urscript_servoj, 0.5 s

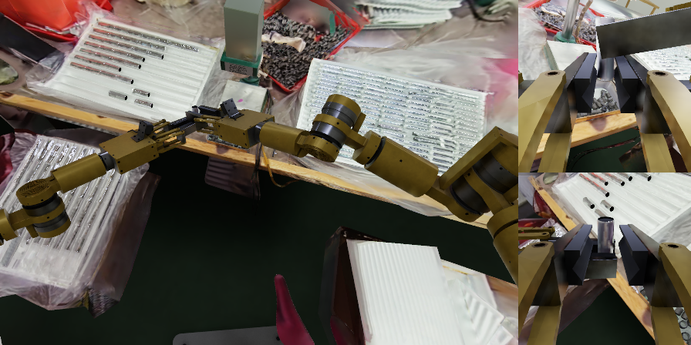R joints -21 72 26 -68 48 45 38, 646 40 162, 58 62 -54, 56 -78 -29, 25. L joints 35 58 -12 -77 -3 8 -85, 638 48 138, 56 -78 -29, -67 -63 39, 16. Camera 151 -36 915, 40 -7 -91, -8 -100 5
servoj([-0.3651, 1.2640, 0.4511, -1.1934, 0.8458, 0.7799, 0.6562]) # right
rq_move(185) # right
servoj([0.6177, 1.0100, -0.2014, -1.3521, -0.0507, 0.1362, -1.4794]) # left
rq_move(211) # left

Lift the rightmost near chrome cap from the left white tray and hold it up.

servoj([-0.3453, 1.2004, 0.4416, -1.3386, 0.8285, 0.8518, 0.7444]) # right
servoj([0.6176, 1.0100, -0.2014, -1.3530, -0.0507, 0.1329, -1.4782]) # left
rq_move(255) # left
